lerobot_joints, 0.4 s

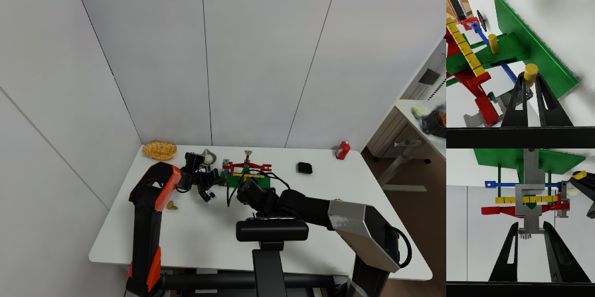R joints 64 109 -82 26 -41 -139, 284 -17 159, 80 10 -60, -12 99 0, 26. L joints -18 121 -57 -18 -48 134, 385 101 56, 27 -83 -48, 0 50 -86, 11. Camera -125 74 773, 70 4 -71, 5 -100 -1
{"right_j1.pos": 63.6, "right_j2.pos": 109.4, "right_j3.pos": -81.8, "right_j4.pos": 25.7, "right_j5.pos": -40.7, "right_j6.pos": -138.7, "right_grip.pos": 29, "left_j1.pos": -18.0, "left_j2.pos": 120.6, "left_j3.pos": -57.0, "left_j4.pos": -17.8, "left_j5.pos": -48.2, "left_j6.pos": 134.5, "left_grip.pos": 12}

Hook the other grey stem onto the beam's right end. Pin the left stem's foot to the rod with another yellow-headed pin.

{"right_j1.pos": 63.6, "right_j2.pos": 109.4, "right_j3.pos": -81.8, "right_j4.pos": 25.7, "right_j5.pos": -40.7, "right_j6.pos": -138.7, "right_grip.pos": 0, "left_j1.pos": -17.5, "left_j2.pos": 121.1, "left_j3.pos": -58.1, "left_j4.pos": -17.3, "left_j5.pos": -48.1, "left_j6.pos": 134.6, "left_grip.pos": 0}
